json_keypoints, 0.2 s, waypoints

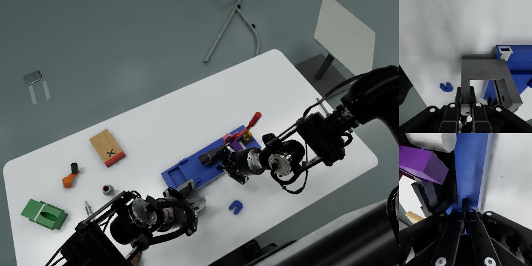R 357 -23 37, 41 39 -83, -88 -9 -47, 0. L 274 118 87, 4 -50 -86, 100 9 0, 14. Camera 136 167 847, 40 -20 -89, -45 -89 0
{"right": {"points": [308.0, -69.5, 136.2, 365.6, -21.9, 41.8, 348.0, -23.7, 32.3]}, "left": {"points": [268.9, 178.3, 191.0, 290.9, 119.5, 87.3, 257.1, 116.4, 87.5]}}

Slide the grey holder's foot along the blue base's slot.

{"right": {"points": [307.4, -70.7, 134.8, 364.7, -23.8, 39.8, 347.2, -25.7, 30.4]}, "left": {"points": [276.9, 179.4, 191.1, 292.5, 120.1, 87.5, 272.6, 118.2, 87.5]}}
